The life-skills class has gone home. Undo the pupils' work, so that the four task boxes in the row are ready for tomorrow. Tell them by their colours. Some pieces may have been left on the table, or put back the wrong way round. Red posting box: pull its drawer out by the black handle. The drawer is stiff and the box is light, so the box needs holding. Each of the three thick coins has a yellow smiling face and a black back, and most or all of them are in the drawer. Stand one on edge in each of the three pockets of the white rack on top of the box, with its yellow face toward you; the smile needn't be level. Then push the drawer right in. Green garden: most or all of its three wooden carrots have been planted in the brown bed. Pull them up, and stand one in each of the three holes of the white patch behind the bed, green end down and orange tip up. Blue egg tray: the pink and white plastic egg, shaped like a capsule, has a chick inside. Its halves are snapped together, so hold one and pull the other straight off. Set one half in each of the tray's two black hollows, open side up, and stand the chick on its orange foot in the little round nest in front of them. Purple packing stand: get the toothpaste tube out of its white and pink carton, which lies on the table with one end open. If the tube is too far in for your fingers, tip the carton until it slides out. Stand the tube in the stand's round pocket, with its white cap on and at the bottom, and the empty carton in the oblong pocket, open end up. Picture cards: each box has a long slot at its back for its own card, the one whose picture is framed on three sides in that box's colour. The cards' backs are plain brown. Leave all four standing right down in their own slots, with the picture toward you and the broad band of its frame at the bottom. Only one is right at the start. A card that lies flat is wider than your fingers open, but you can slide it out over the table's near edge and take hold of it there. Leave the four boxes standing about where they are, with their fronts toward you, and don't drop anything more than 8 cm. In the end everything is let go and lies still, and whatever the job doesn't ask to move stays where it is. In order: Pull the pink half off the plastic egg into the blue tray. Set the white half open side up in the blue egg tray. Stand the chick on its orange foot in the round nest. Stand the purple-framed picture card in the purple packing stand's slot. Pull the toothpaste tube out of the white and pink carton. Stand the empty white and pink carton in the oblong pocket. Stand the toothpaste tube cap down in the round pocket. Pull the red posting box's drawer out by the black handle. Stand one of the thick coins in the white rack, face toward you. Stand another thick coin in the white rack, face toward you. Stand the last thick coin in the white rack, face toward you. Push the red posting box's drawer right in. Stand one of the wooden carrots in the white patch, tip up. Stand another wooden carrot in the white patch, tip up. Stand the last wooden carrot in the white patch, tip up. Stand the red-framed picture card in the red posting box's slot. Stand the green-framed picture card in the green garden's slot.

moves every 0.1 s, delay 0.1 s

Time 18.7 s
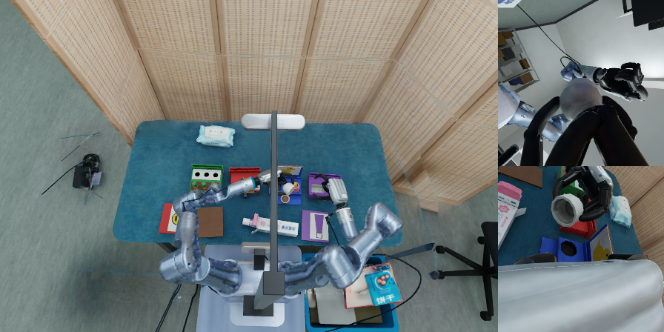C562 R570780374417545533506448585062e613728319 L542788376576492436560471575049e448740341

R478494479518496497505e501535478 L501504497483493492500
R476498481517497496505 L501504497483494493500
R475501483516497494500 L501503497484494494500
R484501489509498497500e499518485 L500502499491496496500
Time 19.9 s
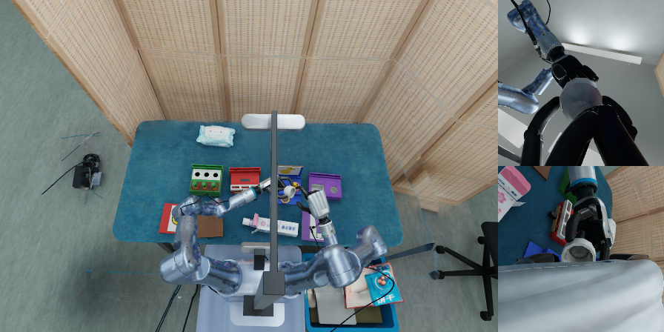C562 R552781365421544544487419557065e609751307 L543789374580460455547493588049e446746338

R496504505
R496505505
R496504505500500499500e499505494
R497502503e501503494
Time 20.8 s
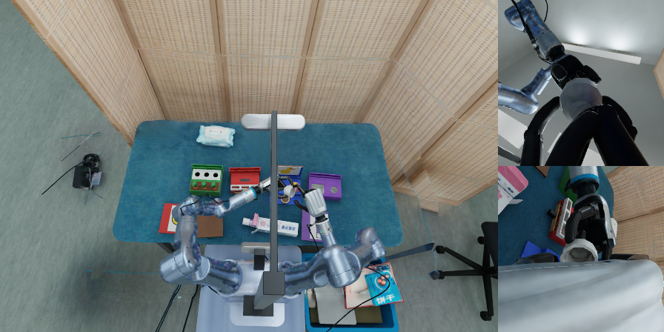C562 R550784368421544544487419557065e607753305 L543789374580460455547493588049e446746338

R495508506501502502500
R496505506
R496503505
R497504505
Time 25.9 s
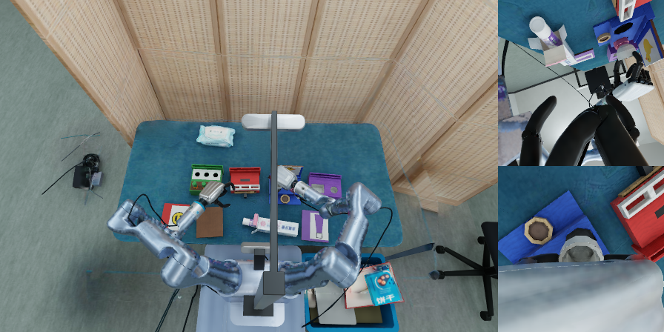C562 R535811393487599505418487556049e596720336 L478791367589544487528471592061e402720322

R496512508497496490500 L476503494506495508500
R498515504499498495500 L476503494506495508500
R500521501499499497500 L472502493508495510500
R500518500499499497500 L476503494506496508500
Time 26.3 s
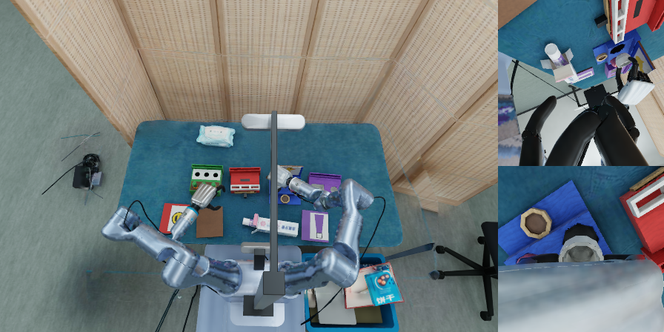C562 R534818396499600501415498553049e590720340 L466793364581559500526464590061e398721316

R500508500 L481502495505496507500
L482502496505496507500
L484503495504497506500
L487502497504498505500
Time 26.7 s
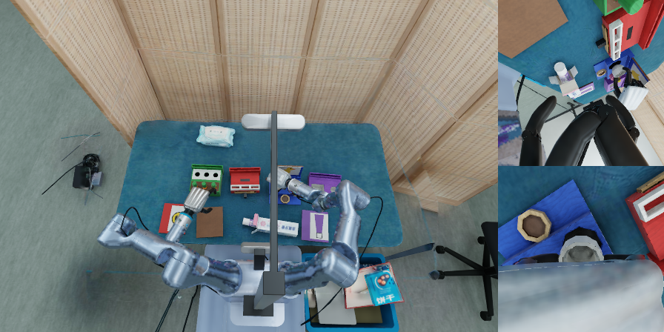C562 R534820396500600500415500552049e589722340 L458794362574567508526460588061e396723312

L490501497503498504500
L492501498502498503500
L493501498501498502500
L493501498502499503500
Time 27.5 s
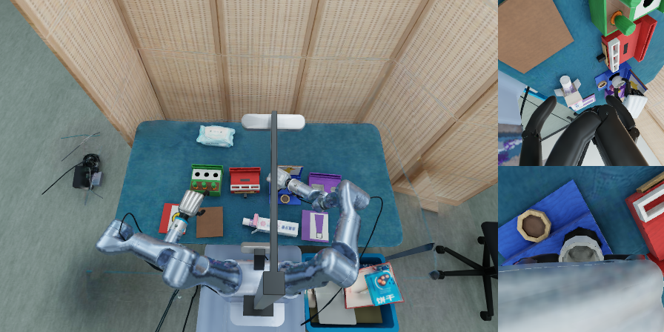C562 R534820396500600500415500552049e589722340 L452795361568572515525457587061e395725308

hold
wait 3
R500503499
R500506498500500502500
R501507499
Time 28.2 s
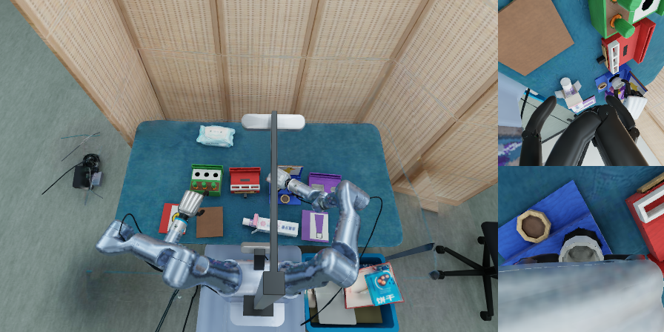C562 R533821395500600500415500552049e589723340 L451795361567572516526457587062e395725308

R502506500
R500506501
R500507500
R500506500
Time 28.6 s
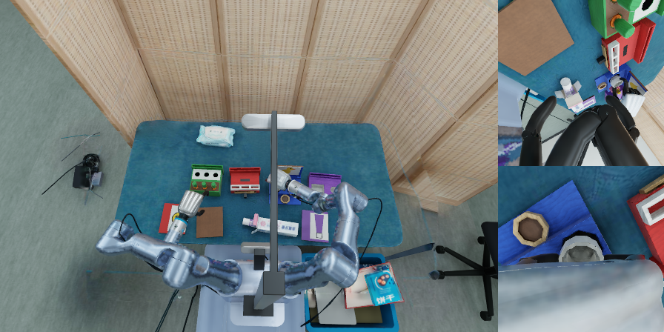C562 R534824395499600500415499552049e588726339 L451795361567572516526457587062e395725308

R500506500
R500506501
R501506500
R501503500
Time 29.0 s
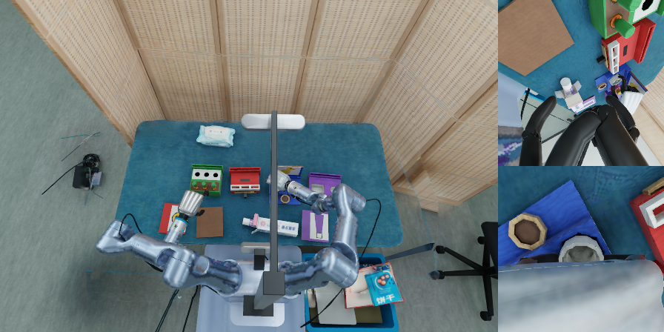C562 R534826396499600500415499552049e588728339 L451795361567572516526457587062e395725308

hold
hold
hold
R500500500500500500523
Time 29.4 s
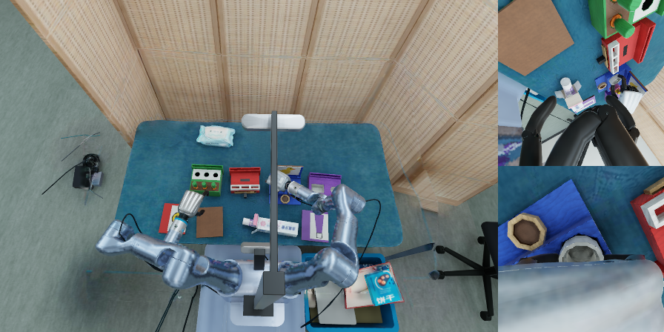C562 R534827395498600500415499552049e587729339 L451795361567572516526457587062e395725308

R500500500500500500523
R500500500500500500511
R500500500500500500505
hold
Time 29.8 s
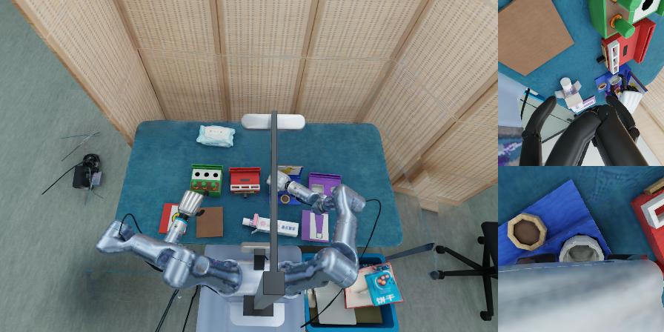C562 R534827395498600500415499552060e588728339 L451795361567572516526457587062e395725308

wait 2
R498489495
R495479491
R500469490500498499496
R507465488501495497500
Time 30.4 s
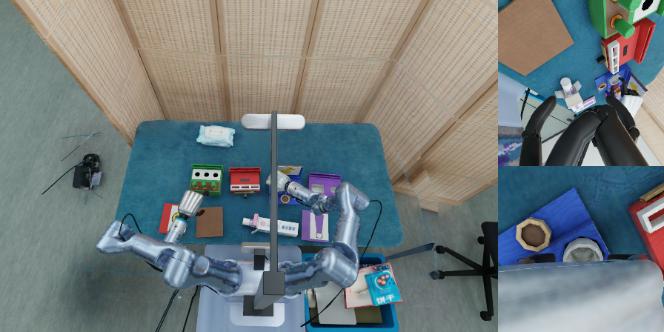C562 R533821393499600500414499551060e590723339 L451795361567572516526457587062e395725308

R522474493503492495492
R532486497503489494492
R530493499503491494500
R526495502504492495492
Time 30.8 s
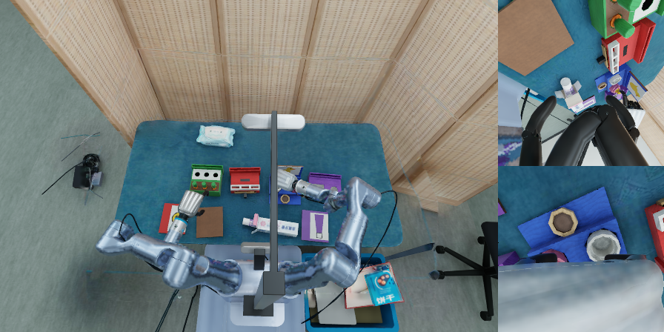C562 R541813390505600503409503541055e594712338 L451795361567572516526457587062e395725308

R522498502503492496491
R522499503503493495500
R516499502502495497500
R511498502501497498500
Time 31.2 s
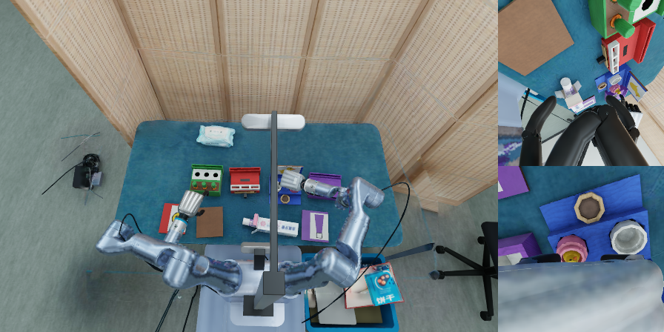C562 R550812390510599507406507532046e595710337 L451795361567572516526457587062e395725308

R508502503
R505504504501498499500
R503506503
R503506502
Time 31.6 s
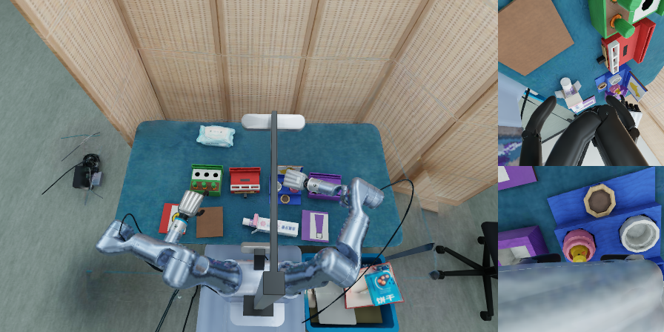C562 R553813391512599509405509529046e595711337 L451795361567572516526457587062e395725308

R503505503
R503505503
R502503502
hold
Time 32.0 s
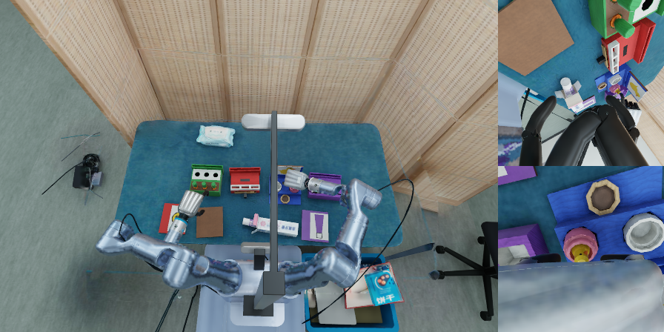C562 R554815392512599509405509529046e595714338 L451795361567572516526457587062e395725308

hold
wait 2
R501508504500499498500
R503515508500499496500
R503516509500499497500
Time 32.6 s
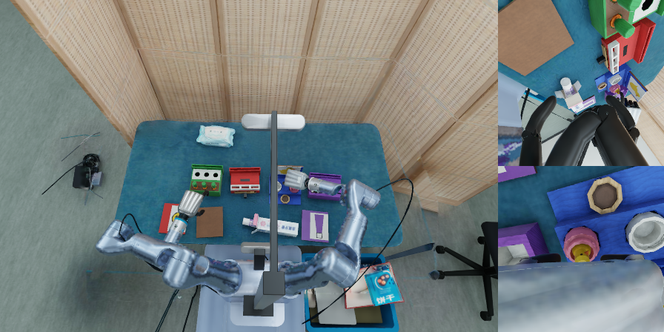C562 R555817394514599509405511529046e594716338 L451795361567572516526457587062e395725308

R503513508
R502507504
R501503501
R499500501500500500466
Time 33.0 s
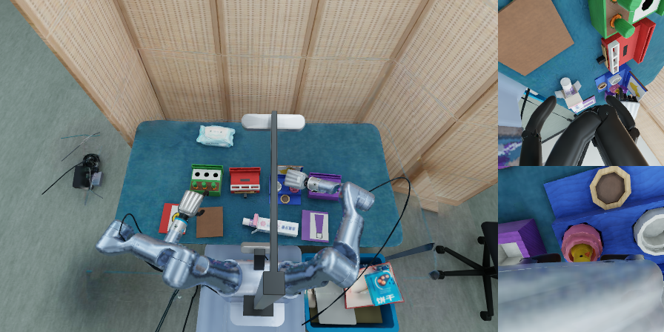C562 R556821396515598509405512528045e592721339 L451795361567572516526457587062e395725308

R500500500500500500466
R500500500500500500492
hold
hold
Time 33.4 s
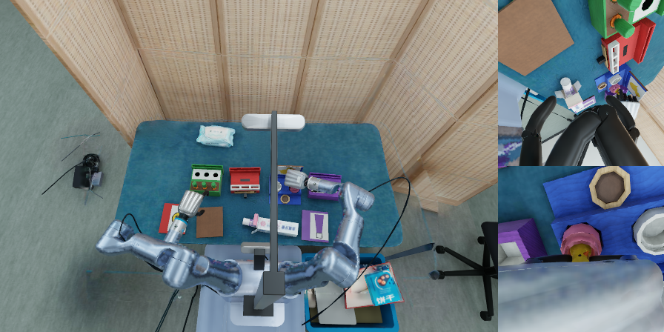C562 R556821396515598509405512528017e592721339 L451795361567572516526457587062e395725308

hold
R500490500500500500505
R500480500
R498471500500501500500
R497467498501503501500
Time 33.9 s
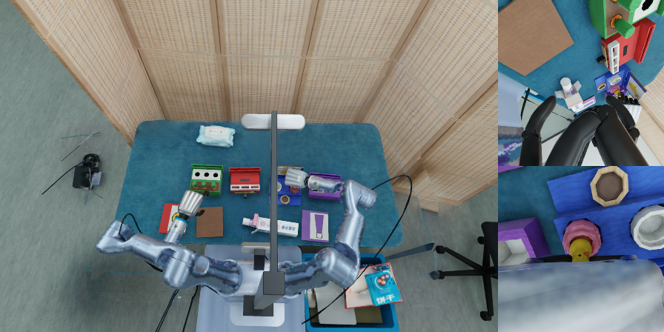C562 R556816395515598508405512528017e593716338 L451795361567572516526457587062e395725308

R489484488501508504500
R483503478501513507500
R485510477498511506500
R488510483497510506500
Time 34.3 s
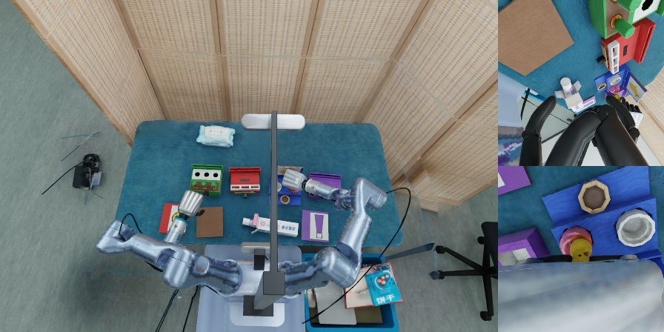C562 R551812390512599509408507538017e598711336 L451795361567572516526457587062e395725308

R489510487500509505500
R489513484499508504500
R490510488499506504500
R493506494499504503500
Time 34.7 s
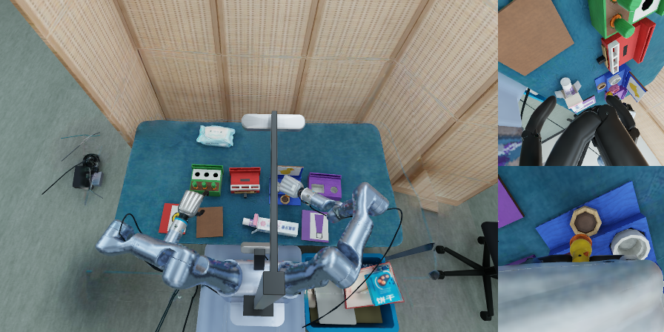C562 R547817384508599508412503548017e601717334 L451795361567572516526457587062e395725308

R497506497500503502500
R498506499
R498508498
R499507500
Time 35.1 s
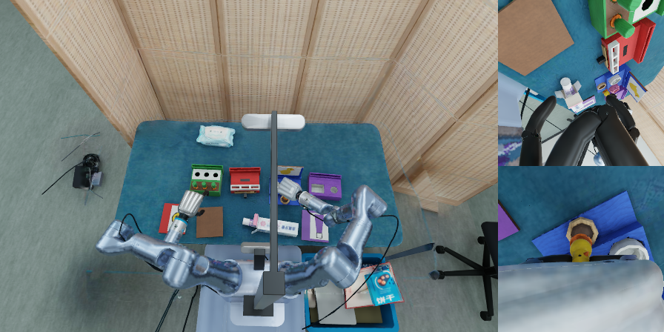C562 R546820382505600508414501551017e601721333 L451795361567572516526457587062e395725308

R499507500
R500507499500501501500
R500505499
R500502500
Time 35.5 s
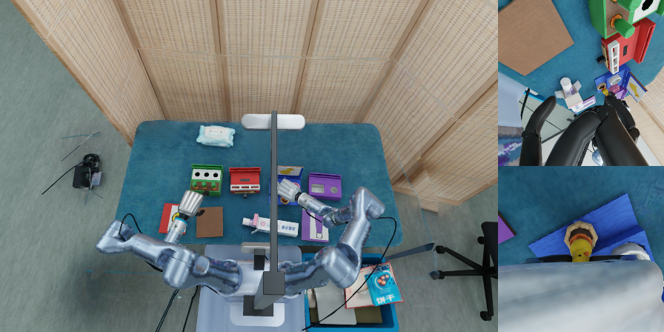C562 R545823382505600507414500552017e600724333 L451795361567572516526457587062e395725308

hold
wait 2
R500502500
R500503499
R500504499
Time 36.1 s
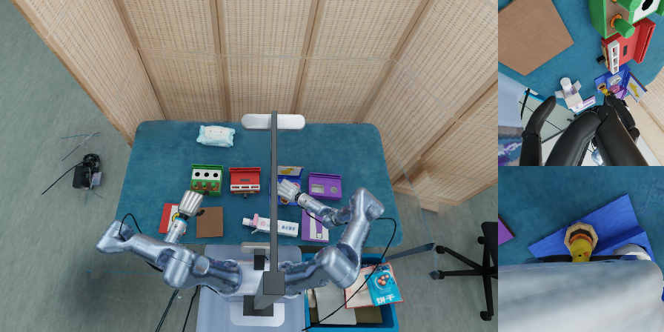C562 R545823382504600507414500552017e600725333 L451795361567572516526457587062e395725308

R500505499
R500505500
R500506500
R501503500
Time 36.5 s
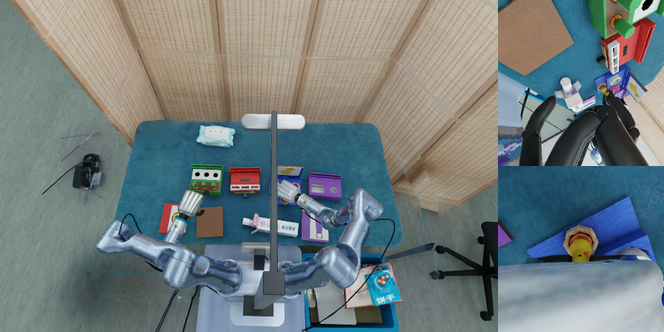C562 R545825382504600508414500552017e600726333 L451795361567572516526457587062e395725308

hold
hold
hold
R500500500500501500524
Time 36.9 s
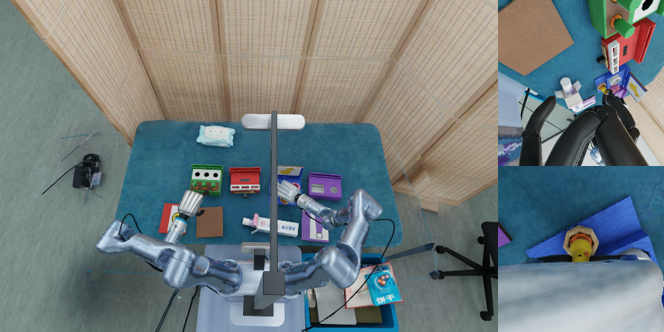C562 R545825382504600508414500552017e600727333 L451795361567572516526457587062e395725308

R500500500500501500524
R500500500500500500512
hold
hold
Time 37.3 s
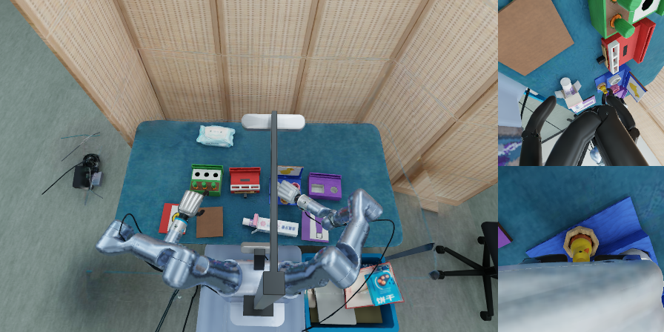C562 R545825382504600507415500552030e600726333 L451795361567572516526457587062e395725308

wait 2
R499486499
R499472498
R504469494498505503500
R512474489496509506500
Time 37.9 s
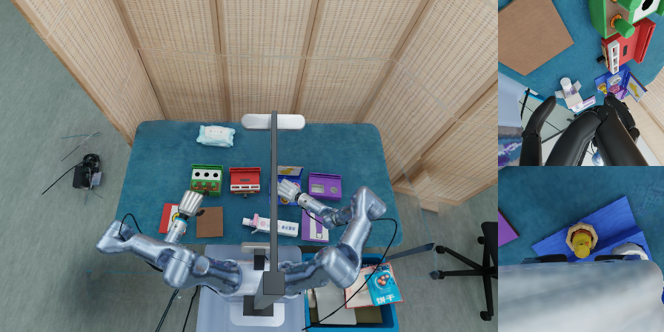C562 R545817380504600507416499554031e603721332 L451795361567572516526457587062e395725308

R520490484494513508500
R524502484493515509500
R526508481492515510500
R526507482493515510500
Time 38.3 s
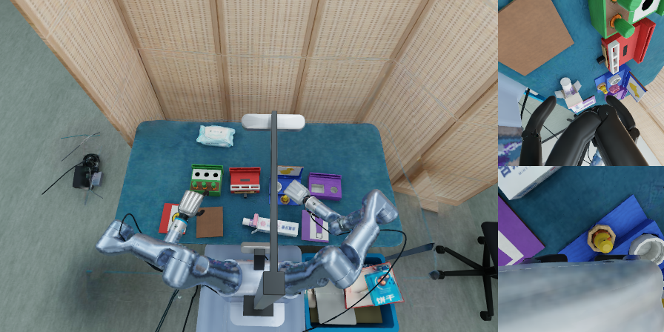C562 R553815374492600498427496568031e609718327 L451795361567572516526457587062e395725308

R526508482493515510505
R525508482493515510505
R526508482493515509500
R526507482493516509500
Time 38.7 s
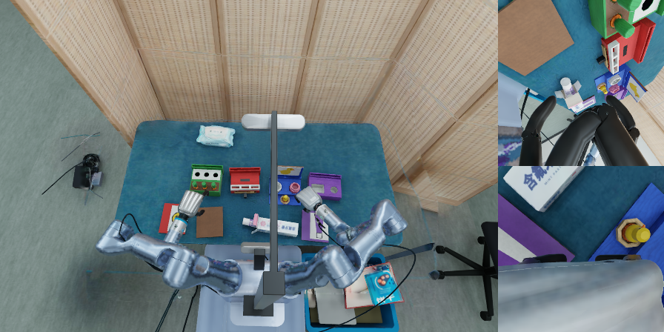C562 R565819366474596491447494585032e616722318 L451795361567572516526457587062e395725308

R526507482493516510500
R525508482493515510500
R516505489496508505500
R513506491497507504500
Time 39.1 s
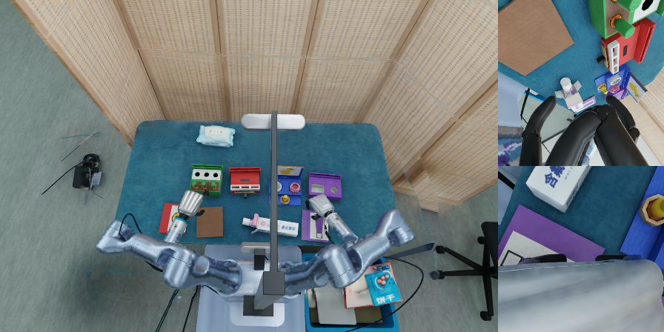C562 R574822359460591488465497594032e620724311 L451795361567572516526457587062e395725308

R513507491496508505500
R515510490496508505500
R509506493497505503500
R504508496
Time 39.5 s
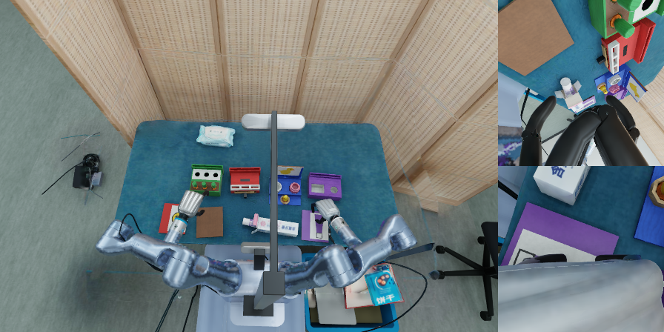C562 R578824356453588489475499597032e621725308 L451795361567572516526457587062e395725308

R501509498499501501500
R501510498
R500508498
R500507498500501501500
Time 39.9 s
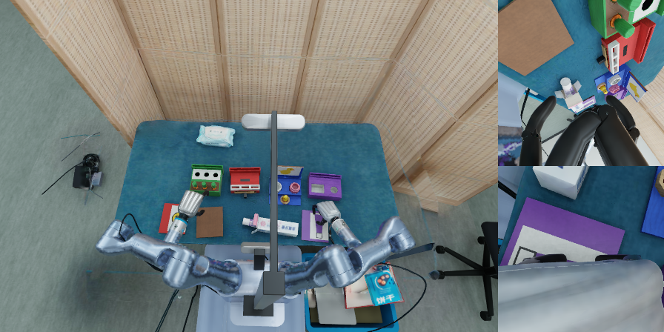C562 R579828356453587489476500597032e621728307 L451795361567572516526457587062e395725308

R500508498
R501508498
R500505499
hold
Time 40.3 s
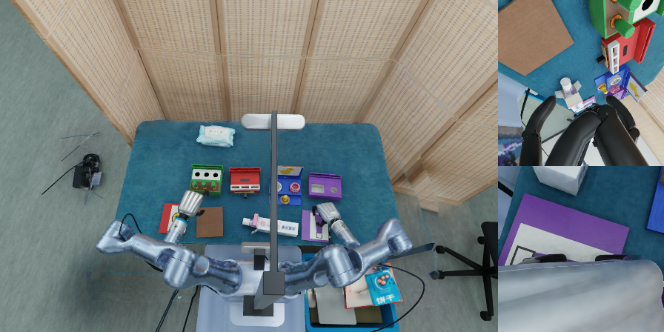C562 R580830355452587489477500597032e621730307 L451795361567572516526457587062e395725308

hold
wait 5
R500501500
R499504500
R498506500
